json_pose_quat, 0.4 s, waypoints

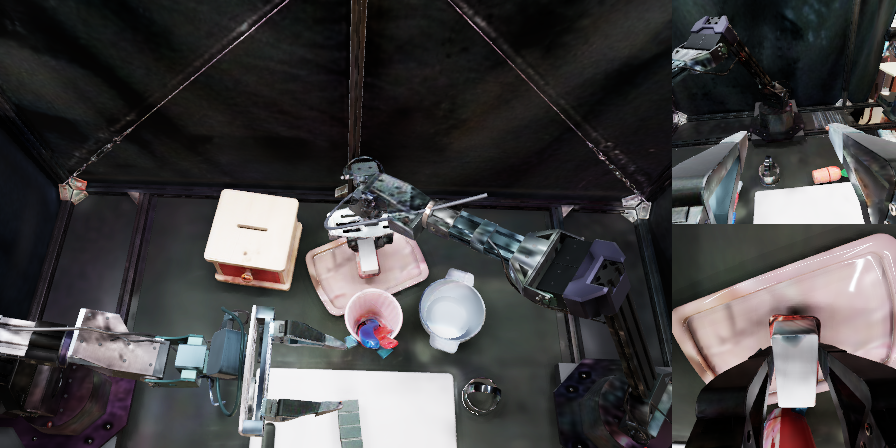R 295 -34 63, 2 2 -100, 17 -99 -2, 31. L -9 11 352, -2 -100 0, -100 2 -1, 60. Camera -151 2 1050, 45 2 -90, 4 -100 0
{"right": {"position": [0.295, -0.034, 0.063], "rotation": [0.009, -0.996, -0.084, -0.010], "gripper": 0.031}, "left": {"position": [-0.009, 0.011, 0.352], "rotation": [0.501, 0.493, -0.508, 0.497], "gripper": 0.060}}

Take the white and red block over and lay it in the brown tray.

{"right": {"position": [0.291, -0.037, 0.032], "rotation": [-0.002, -0.996, -0.088, -0.002], "gripper": 0.000}, "left": {"rotation": [0.500, 0.493, -0.509, 0.498], "gripper": 0.061}}
